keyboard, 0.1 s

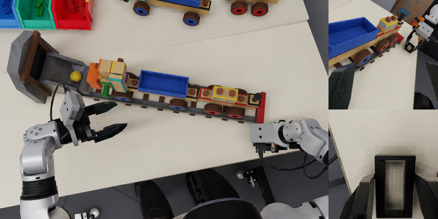R 278 804 105, -26 96 -1, 2 1 100, 36. L -106 628 137, 90 23 37, 43 -44 -79, 64. Camera 822, 0 97 23, 100 0 0

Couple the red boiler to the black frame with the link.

R> a1 r9 w1 x36
